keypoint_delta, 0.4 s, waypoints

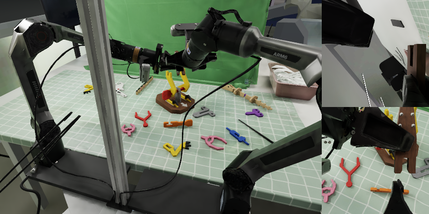R 79 243 618, -11 66 74, 99 -2 16, 43. L 57 263 688, 96 21 -16, -9 84 54, 8. Camera 531, 0 54 84, 100 0 0

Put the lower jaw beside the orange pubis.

R500500500505500501496500499 L501497500501491496499504505
